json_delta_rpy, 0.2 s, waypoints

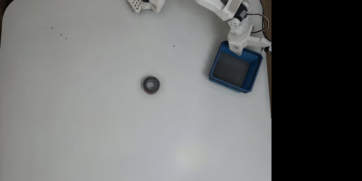R 144 248 40, 22 35 -91, 89 -45 4, 27. Camera 385 -35 723, -19 -1 -98, 3 100 -1

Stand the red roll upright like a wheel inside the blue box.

{"arm": {"position": {"x": 0.0, "y": -5.5, "z": 5.0}, "rotation": {"roll": -0.6, "pitch": 0.4, "yaw": 0.0}}}
